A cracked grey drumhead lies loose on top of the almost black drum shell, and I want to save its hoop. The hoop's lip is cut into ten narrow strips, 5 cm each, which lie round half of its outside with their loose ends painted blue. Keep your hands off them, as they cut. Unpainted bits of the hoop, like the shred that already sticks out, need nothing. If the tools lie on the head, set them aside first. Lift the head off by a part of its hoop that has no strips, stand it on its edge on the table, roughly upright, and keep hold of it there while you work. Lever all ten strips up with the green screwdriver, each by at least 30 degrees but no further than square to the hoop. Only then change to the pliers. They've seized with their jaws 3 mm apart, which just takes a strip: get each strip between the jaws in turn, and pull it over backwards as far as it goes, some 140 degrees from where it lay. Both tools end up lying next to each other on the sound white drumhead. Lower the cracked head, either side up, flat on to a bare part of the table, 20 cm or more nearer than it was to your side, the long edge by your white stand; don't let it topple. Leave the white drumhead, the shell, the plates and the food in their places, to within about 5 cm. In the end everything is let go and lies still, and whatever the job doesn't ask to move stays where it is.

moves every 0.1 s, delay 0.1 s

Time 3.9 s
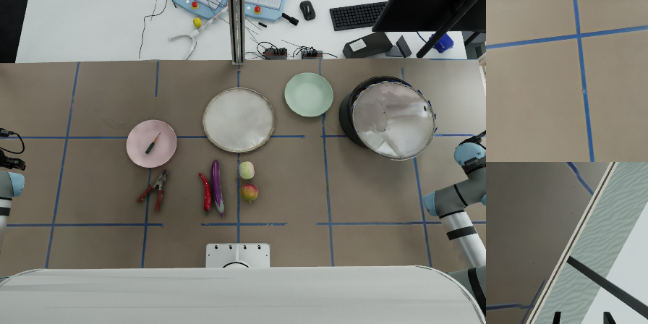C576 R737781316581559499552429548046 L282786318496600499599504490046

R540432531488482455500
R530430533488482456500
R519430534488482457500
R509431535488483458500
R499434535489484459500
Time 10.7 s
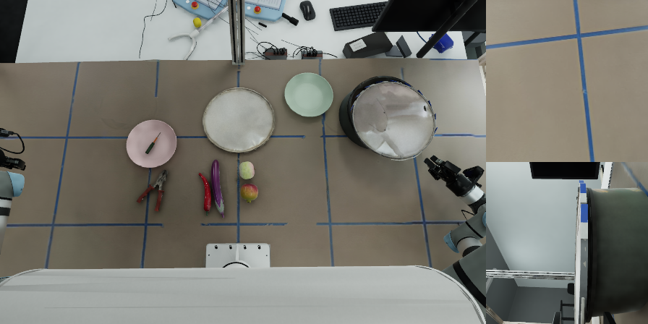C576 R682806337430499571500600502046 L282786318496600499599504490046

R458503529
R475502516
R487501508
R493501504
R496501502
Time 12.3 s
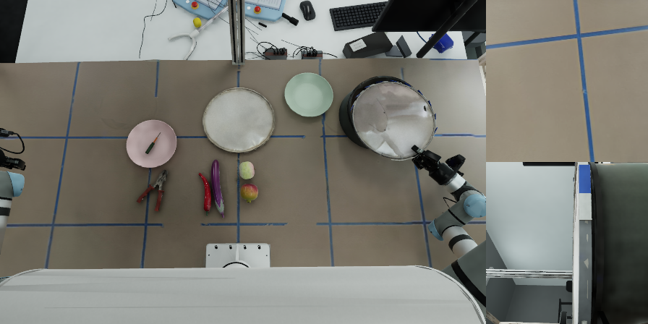C576 R669807346429500570500600500034 L282786318496600499599504490046

R500500500500500500481
R500501500500500500489
R500501500500500500489
R500501500500500500489
hold
R490495500503499499490
R466483498510496498490
R435465495519494497490
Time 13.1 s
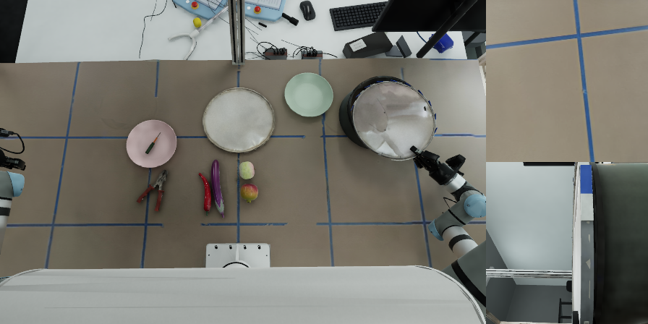C576 R669806346429500570500600501011 L282786318496600499599504490046

R409448490527492496490
R400440485530492497490
R411445485527494498490
R437459488520496499490
R461473491512498500490
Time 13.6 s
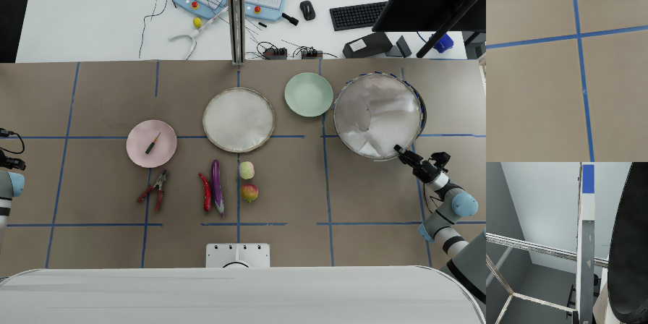C576 R645793343424486563503597526011 L282786318496600499599504490046

R480485495507499500490
R490492497503500500490
R496495498
R498497499
hold
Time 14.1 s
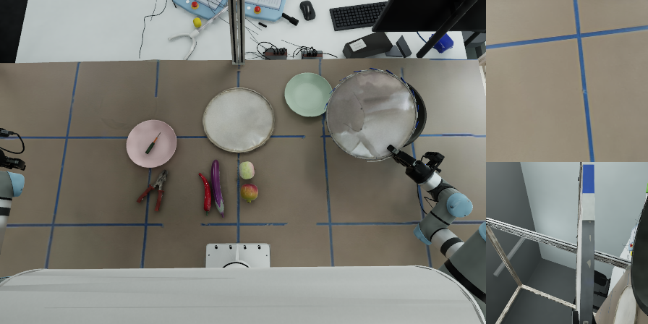C576 R638789342423481561503594533011 L282786318496600499599504490046

hold
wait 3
R495504502501500499490
R481513507502502496490
R460526513505504491490
R436540517508506486490
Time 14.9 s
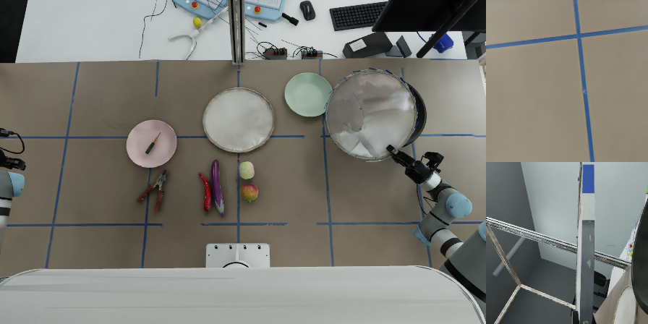C576 R636789342423481561504594534011 L282786318496600499599504490046

R413552516510508481490
R398560511512508476490
R390564503513508473490
R392561494513507473490
R404554488512506475490
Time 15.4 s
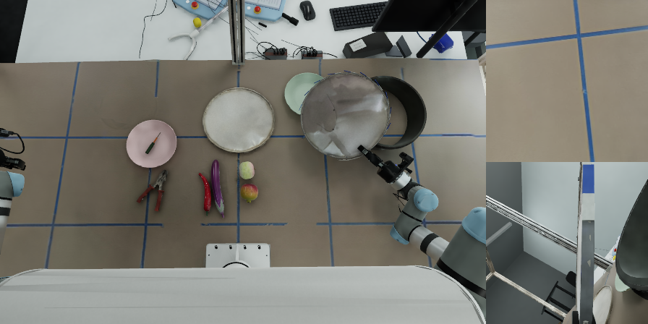C576 R611805346425490566526587542011 L282786318496600499599504490046

R425541486509504480490
R450526489506502487490
R469515492503501492490
R483507496502500496490
R491503498
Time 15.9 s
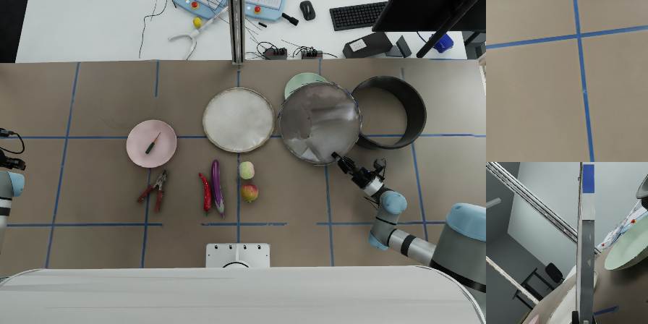C576 R591816343427499568543576548011 L282786318496600499599504490046

R495501499
R496500500
R497500500
hold
hold
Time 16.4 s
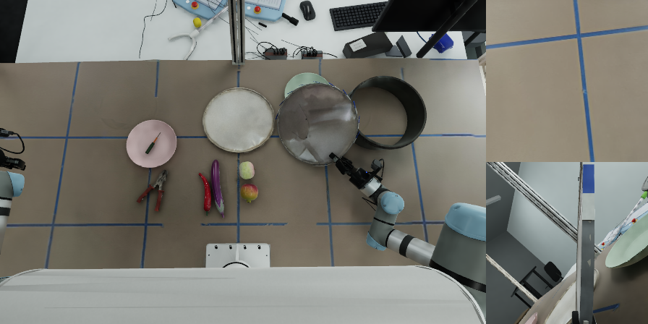C576 R589817342427499568544575548011 L282786318496600499599504490046

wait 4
R500500500501501500490
R496499499504501497490
R490499497509503494490
R483498495515504490490
R476496493520505486490
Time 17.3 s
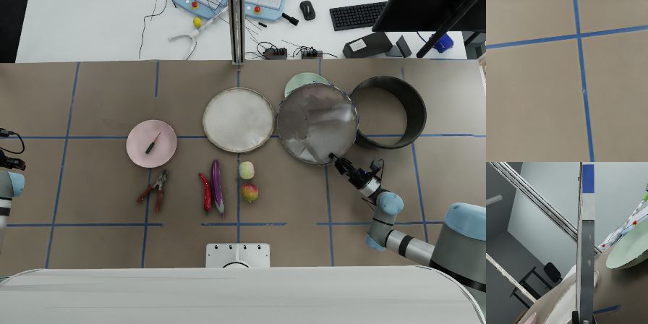C576 R588817342428498569546573550011 L282786318496600499599504490046

R471496490524507483490
R468495488526508480490
R467496486527510478490
R468497485527510477490
R470498485525510477490
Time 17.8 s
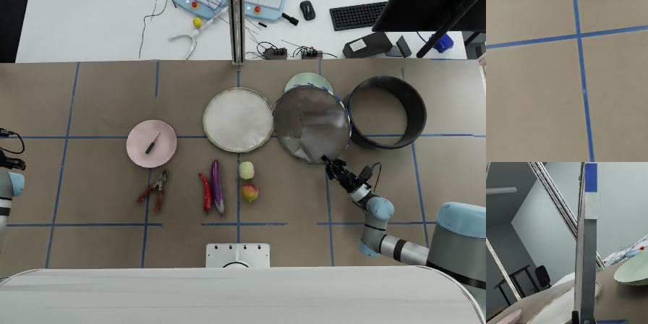C576 R580816339432493573561549562011 L282786318496600499599504490046

R473498485522510479490
R478499487518509482490
R484500490513507486490
R489500493508504490490
R494500496505502494490
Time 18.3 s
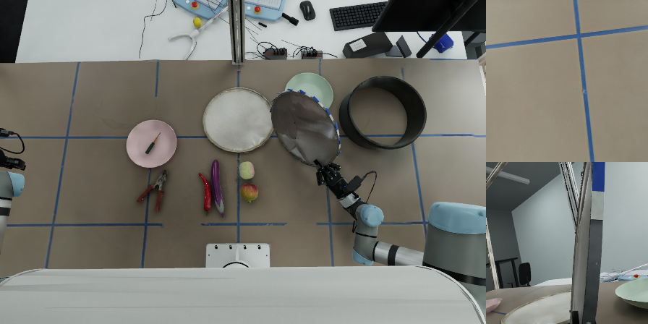C576 R573815335438490578575522563011 L282786318496600499599504490046

R497500497502501497490
R498501499
R499501499
hold
hold
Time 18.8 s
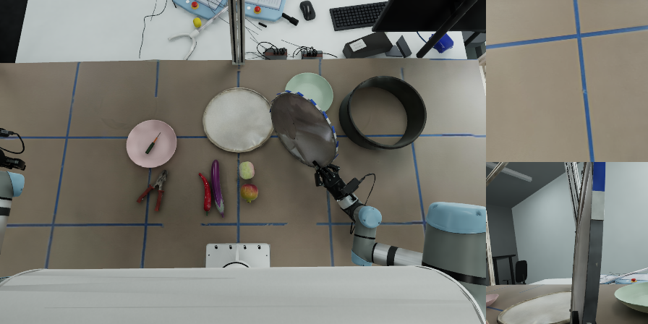C576 R571815334439490578576517562011 L282786318496600499599504490046

hold
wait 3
R499499499501500498490
R497499497504500496490
R495499496505500494490
R496500497504500495490
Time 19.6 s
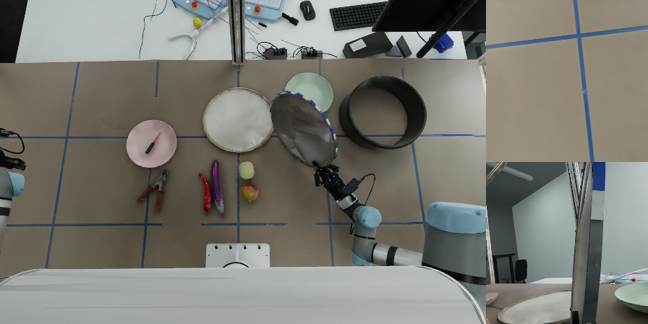C576 R571815334438490578576517562011 L282786318496600499599504490046

R497500498503500497490
R498500499
hold
hold
hold
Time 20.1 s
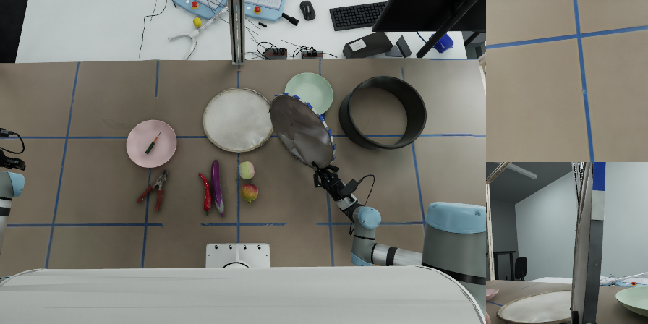C576 R570815334438490578577511563011 L282786318496600499599504490046

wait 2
L500501500
L498503499499498503500
L497507497497495506500
L494511495495492510500
L492514494493489514500
L490516493492487518500
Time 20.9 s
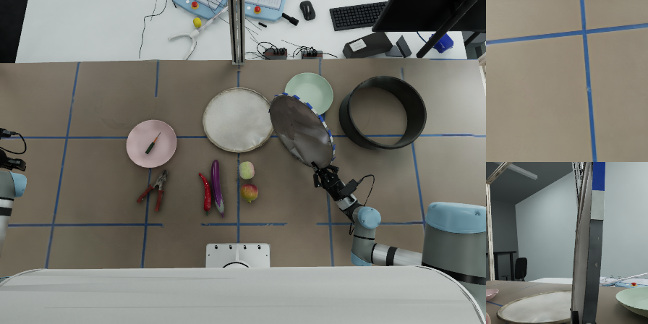C576 R570815334438489578577511563011 L281787317492600496599508493046

L488517492491484523500
L486517490492483528500
L485515490493482532500
L485512490495482536500
L486507492497483540500
